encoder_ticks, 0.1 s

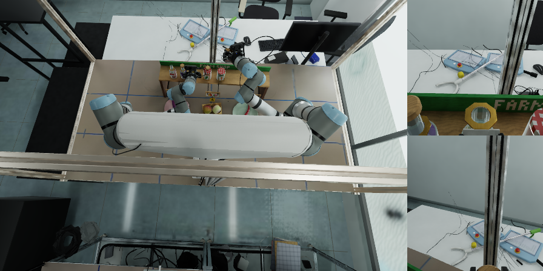R joints 51 -46 111 -69 83 40, 664 -96 544, 83 36 -43, 39 -92 0, 31. L joints -37 -127 -108 -100 -66 -63, 633 145 349, 83 -3 -55, -2 -100 2, 39. Camera -233 23 1540, 29 2 -96, 4 -100 -1
2623,1530,3316,1259,2997,2503,31,1624,602,815,909,1302,1332,39

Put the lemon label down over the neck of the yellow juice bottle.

2623,1530,3316,1259,2997,2503,18,1625,604,816,907,1304,1332,29
